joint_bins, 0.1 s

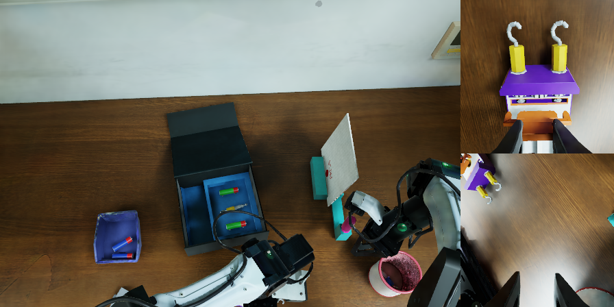R joints -22 106 78 -86 -24 -70, 255 -277 128, -20 51 -84, 64 -58 -51, 24. L joints -59 112 80 -58 -1 31, 186 -57 64, -1 1 -100, -100 1 1, 19. Camera 60 -7 941, 47 0 -88, -3 -100 -1

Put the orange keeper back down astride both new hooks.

128 128 128 128 128 128 60 128 128 128 128 128 128 13
